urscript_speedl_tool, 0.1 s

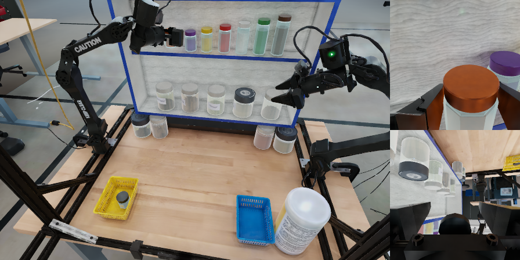R 268 390 627, -78 50 37, -42 0 -91, 80. L -99 259 852, 41 21 89, 91 1 -42, 44. Camera 740, -1 66 75, 100 2 0

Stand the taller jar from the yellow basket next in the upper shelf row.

speedl(in_tool([0.000, 0.000, 0.000, 0.00, 0.00, 0.00]), a=5) # right
rq_move(0) # right
speedl(in_tool([-0.002, -0.004, 0.037, 0.00, 0.00, 0.00]), a=5) # left
rq_move(169) # left
